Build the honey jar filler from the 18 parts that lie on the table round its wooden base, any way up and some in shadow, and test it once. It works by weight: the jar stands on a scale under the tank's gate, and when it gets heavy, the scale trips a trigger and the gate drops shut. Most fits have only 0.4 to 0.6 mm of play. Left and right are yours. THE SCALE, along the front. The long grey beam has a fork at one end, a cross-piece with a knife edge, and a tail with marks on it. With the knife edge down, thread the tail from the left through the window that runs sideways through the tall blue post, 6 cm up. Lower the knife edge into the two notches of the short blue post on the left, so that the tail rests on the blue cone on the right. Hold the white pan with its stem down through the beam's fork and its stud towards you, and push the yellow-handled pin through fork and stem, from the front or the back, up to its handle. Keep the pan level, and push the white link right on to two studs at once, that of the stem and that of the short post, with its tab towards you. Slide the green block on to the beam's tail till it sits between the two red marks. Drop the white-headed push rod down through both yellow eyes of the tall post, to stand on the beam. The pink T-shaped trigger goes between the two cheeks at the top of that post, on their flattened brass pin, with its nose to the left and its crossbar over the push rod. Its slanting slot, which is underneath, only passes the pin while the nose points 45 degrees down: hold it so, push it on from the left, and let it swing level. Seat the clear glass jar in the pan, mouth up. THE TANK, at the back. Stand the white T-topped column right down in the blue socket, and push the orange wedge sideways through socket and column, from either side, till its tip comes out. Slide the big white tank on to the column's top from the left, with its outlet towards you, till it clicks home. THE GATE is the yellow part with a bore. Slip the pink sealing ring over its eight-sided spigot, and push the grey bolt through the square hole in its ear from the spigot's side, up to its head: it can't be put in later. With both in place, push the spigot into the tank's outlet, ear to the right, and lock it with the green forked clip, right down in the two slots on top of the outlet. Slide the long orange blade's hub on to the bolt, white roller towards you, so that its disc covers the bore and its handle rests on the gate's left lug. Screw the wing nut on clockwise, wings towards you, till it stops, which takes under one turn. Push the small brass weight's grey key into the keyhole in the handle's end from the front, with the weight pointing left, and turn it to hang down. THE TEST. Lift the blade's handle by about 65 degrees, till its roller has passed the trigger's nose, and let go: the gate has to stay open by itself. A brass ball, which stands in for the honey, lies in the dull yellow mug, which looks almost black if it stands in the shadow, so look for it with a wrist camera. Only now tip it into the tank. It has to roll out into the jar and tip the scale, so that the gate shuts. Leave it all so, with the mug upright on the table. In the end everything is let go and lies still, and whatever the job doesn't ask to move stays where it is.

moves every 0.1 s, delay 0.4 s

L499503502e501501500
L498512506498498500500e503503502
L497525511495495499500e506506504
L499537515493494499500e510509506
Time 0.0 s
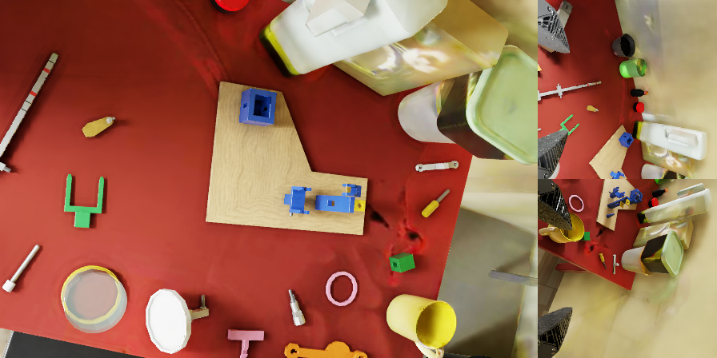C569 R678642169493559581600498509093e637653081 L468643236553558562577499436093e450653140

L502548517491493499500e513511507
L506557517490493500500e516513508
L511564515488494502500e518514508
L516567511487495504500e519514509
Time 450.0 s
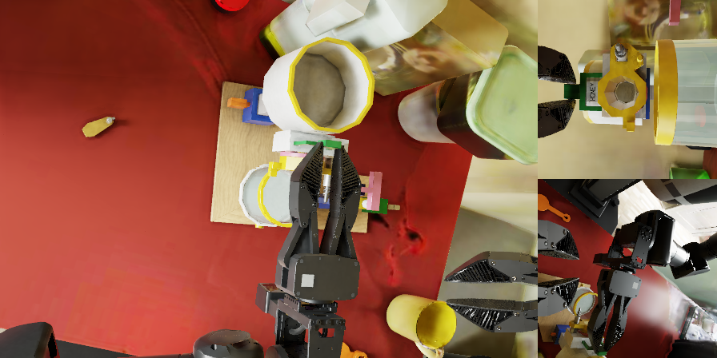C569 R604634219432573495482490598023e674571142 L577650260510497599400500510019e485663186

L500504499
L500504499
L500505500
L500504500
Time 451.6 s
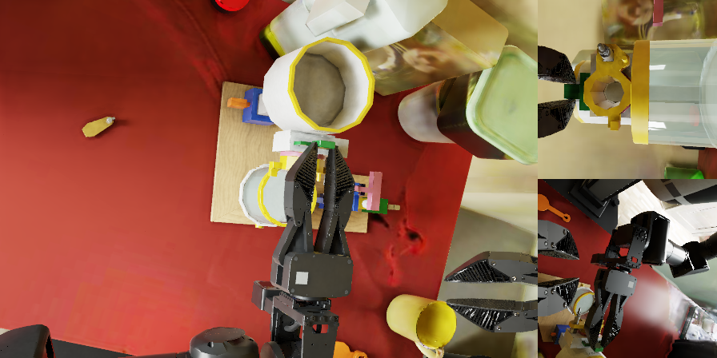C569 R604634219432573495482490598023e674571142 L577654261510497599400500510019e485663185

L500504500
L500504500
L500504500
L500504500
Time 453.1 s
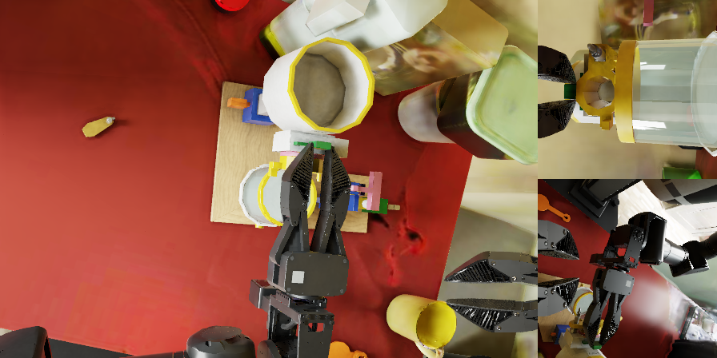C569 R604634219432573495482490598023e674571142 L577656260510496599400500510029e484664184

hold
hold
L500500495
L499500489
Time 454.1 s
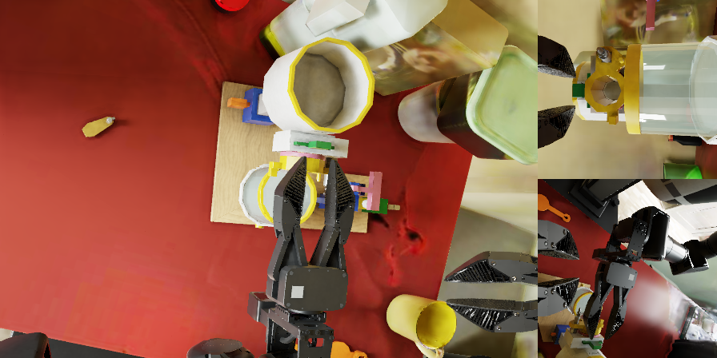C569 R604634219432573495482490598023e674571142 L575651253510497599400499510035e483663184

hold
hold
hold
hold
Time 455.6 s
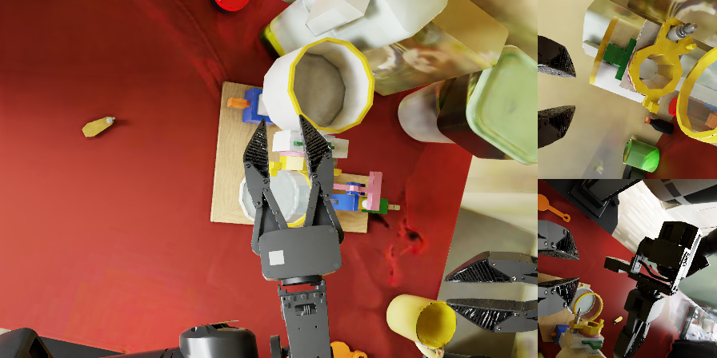C569 R604634219432573495482490598023e674571142 L557650270494532594413544479035e486665182

L464541500476480468500e510505488
L471537495478482471500e509504489
L478531493481484476500e507503491
L485523493486488482500e506502494
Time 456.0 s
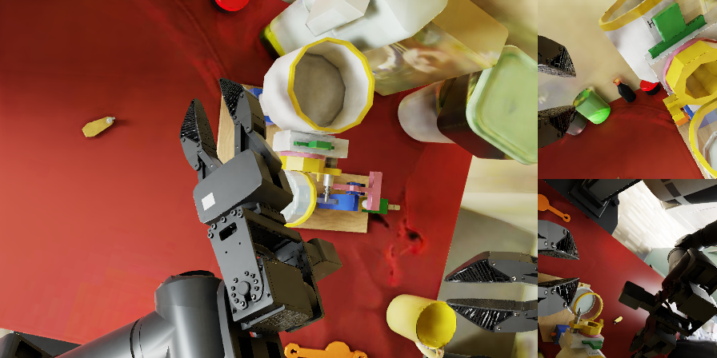C569 R604634219432573495482490598023e674571142 L540666276496569572453563438035e491667178

L492514495492493489500e503502495
L496507498497497496500e501501497
L499502500
hold
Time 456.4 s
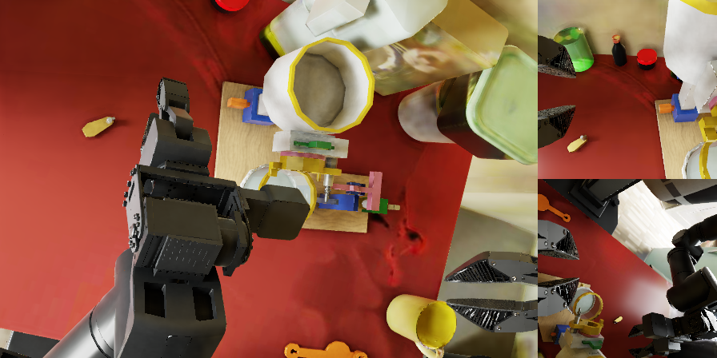C569 R604634219432573495482490598023e674571142 L532679273511585551491552415035e493668175

hold
hold
R500502499500499499500e500500501
R500508498501495498500e499502505
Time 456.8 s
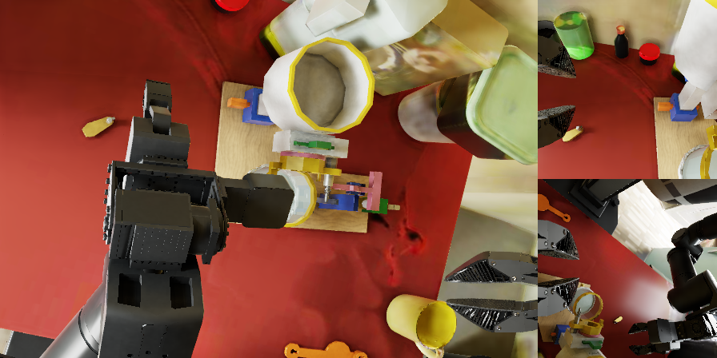C569 R604634219432573495482490598023e674572142 L531680273512586550493551414035e494669174

R498517495503490497500e498505510
R497525492504485495500e497509515
R498532487504480494500e496513520
R498539482503475494500e494517524
R501546477503471493500e493521527
R503552472503468493500e492525527
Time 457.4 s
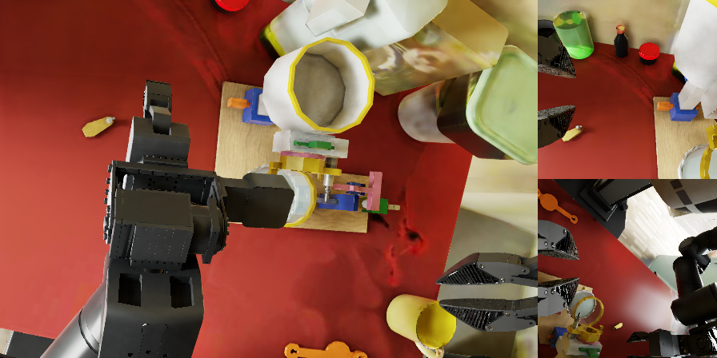C569 R604640217437577489468487594023e673574146 L531680273512586550493551414035e494669174

R506554469502466494500e490529527
R510556466501465494500e489532526
R514556465500464494500e488535524
R517554466499464495500e487537521
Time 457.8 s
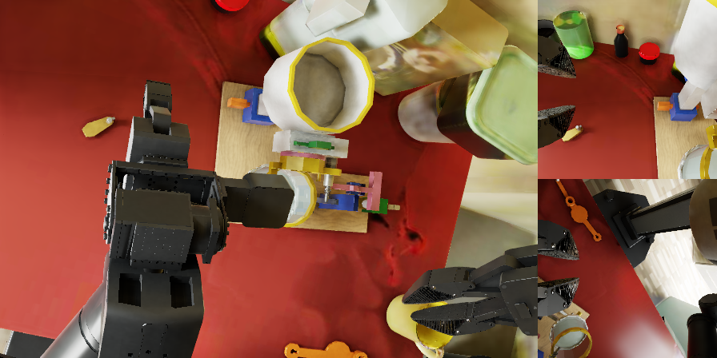C569 R605658208454584471432488572023e670581155 L531680273512586550493551414035e494669174

R518551469499465496500e486537518
R518546472499467497500e486536514
R517541476499470498500e487533511
R515535481499475499500e488530508
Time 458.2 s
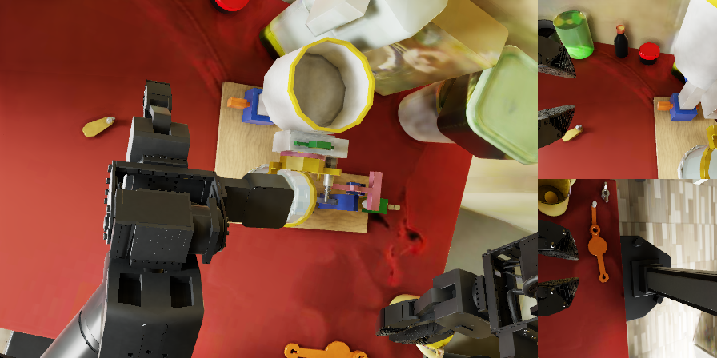C569 R613683192487588454402496521023e665595165 L531680273512586550493551414035e494669174

R512528486499479499500e489525506
R508521491499485499500e491519504
R503512495499491500500e494512502
R501505498500497500500e498505501
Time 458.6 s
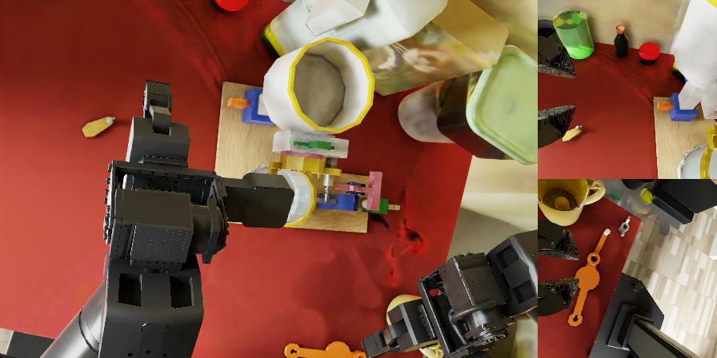C569 R620697183508587452401499483023e661606169 L531680273512586550493551414035e494669174

R499501501
hold
hold
hold
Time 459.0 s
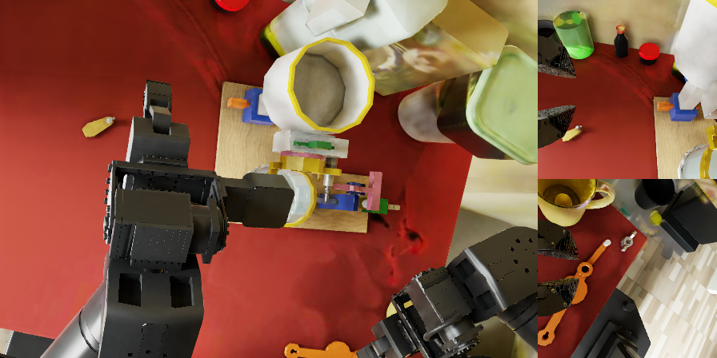C569 R623703180516587453405500469023e658612171 L531680273512586550493551414035e494669174

hold
R499499501500500501525
R499499501500500501525
R500500501500500500520
R500500500500500500508
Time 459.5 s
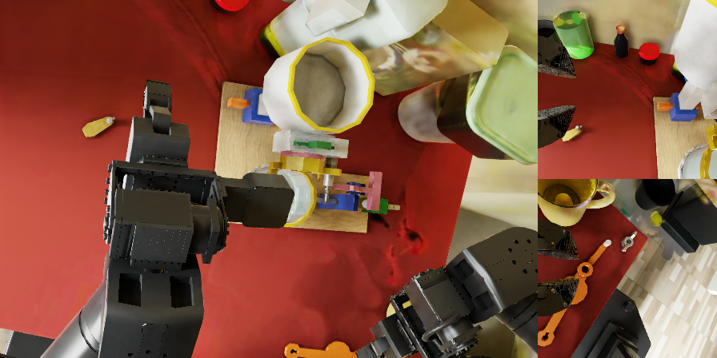C569 R623703180516587453405500469025e658612171 L531680273512586550493551414035e494669174

hold
hold
hold
hold
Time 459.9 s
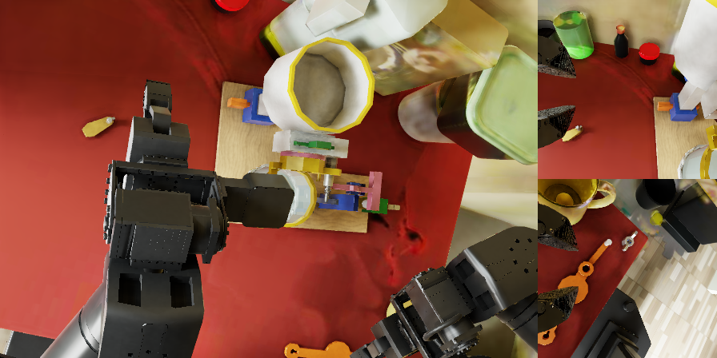C569 R623703181515587453405500469047e658612171 L531680273512586550493551414035e494669174

R501506498
R501511496
R501515494
R501515493e498504501
R502515493e498503501
R504511495
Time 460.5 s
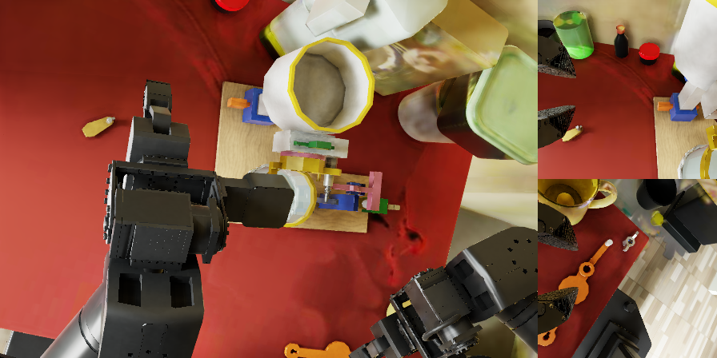C569 R623705180516587453405500468047e658613171 L531680273512586550493551414035e494669174

R504511492
R503513490
R503515490
R501510494
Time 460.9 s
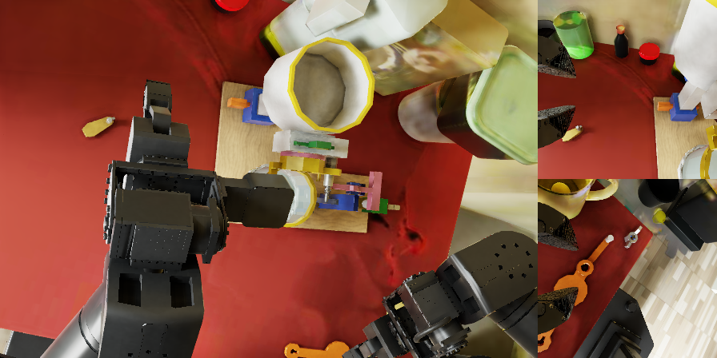C569 R623710179515587454405500469047e658615170 L531680273512586550493551414035e494669174

R501507495
R501505496
R501504497499500500460
R500502499499500500460
